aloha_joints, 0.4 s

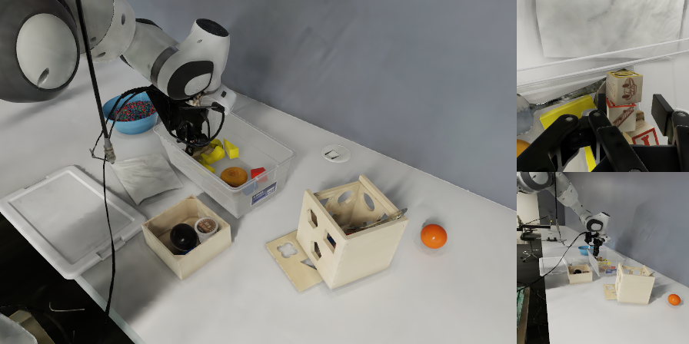R joints 22 23 -3 -107 26 129 20, 579 278 65, -8 31 -95, 29 91 28, 47. Camera 89 -397 661, 58 50 -64, 65 -76 -1
[0.389, 0.403, -0.045, -1.859, 0.449, 2.249, 0.355, 0.53]

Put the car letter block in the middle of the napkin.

[0.404, 0.411, -0.036, -1.902, 0.458, 2.322, 0.348, 0.53]
